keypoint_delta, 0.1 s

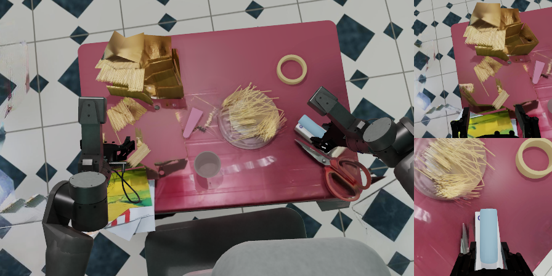R 277 1236 296, -32 91 28, 67 1 74, 37. L -206 1072 240, 0 82 58, 100 1 -1, 70. Camera 1286, 0 97 22, 100 0 0

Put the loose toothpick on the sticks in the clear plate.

R501491499497499498503499504 L502512504455501500536502496
